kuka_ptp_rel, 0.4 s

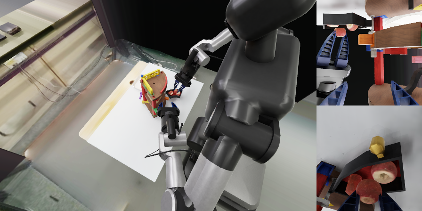R joints -22 -68 53 -119 -49 44 63, 287 -171 77, 23 34 -91, -97 15 -19, 21. L joints -5 56 -52 -123 31 7 -86, 275 9 171, 46 -80 -39, 87 50 1, 54. Camera 104 436 910, 24 -45 -86, -88 -47 0

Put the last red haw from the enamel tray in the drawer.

R: PTP_REL {A1 -0.24, A2 1.58, A3 0.62, A4 2.00, A5 0.44, A6 -0.44, A7 -0.68}
R: GRIP(13.9)
L: GRIP(54.8)
